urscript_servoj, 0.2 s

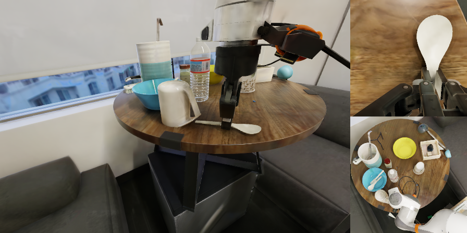R joints 19 -15 13 -144 4 130 1, 369 239 14, 0 0 -100, -50 87 0, 12. Camera 205 489 191, 74 -48 -48, -57 -82 -7
servoj([0.3384, -0.2565, 0.2342, -2.5074, 0.0631, 2.2649, 0.0135])
rq_move(220)

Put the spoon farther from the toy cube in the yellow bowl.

servoj([0.3338, -0.2790, 0.2263, -2.5206, 0.0668, 2.2554, -0.0022])
rq_move(255)
